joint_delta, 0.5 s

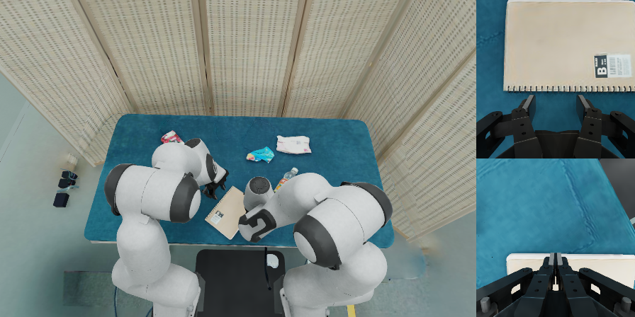R joints 4 4 28 -163 -4 169 116, 305 -41 57, 3 4 -100, -82 57 0, 1. L joints -15 15 1 -142 -33 145 95, 407 107 51, -20 -27 -94, -82 57 1, 49. Camera -86 15 1228, 50 1 -87, 3 -100 1

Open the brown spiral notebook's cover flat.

R496505498498490509508499 L506512494508492501511501
